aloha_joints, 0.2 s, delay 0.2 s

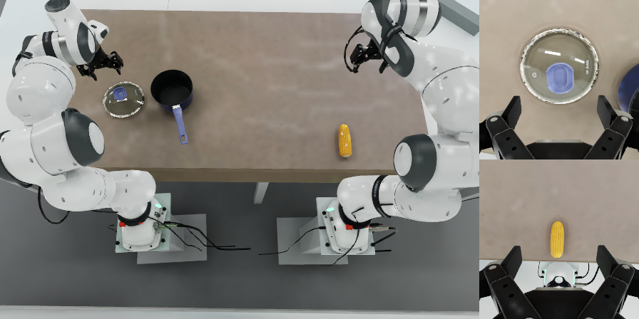R joints 0 -17 -2 -121 0 94 -2, 420 -409 270, -18 3 -98, 2 -100 -3, 87. L joints 2 -15 9 -135 1 123 -4, 455 523 165, 2 -1 -100, 29 -96 2, 87. Camera -227 22 1171, 33 0 -94, 2 -100 1
[0.029, -0.267, 0.150, -2.355, 0.018, 2.139, -0.073, 0.99, 0.007, -0.303, -0.037, -2.114, 0.006, 1.643, -0.029, 0.99]

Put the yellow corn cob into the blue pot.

[0.053, -0.307, 0.182, -2.235, 0.053, 1.964, -0.037, 1.00, 0.008, -0.443, -0.015, -2.560, 0.003, 1.856, 0.022, 0.99]
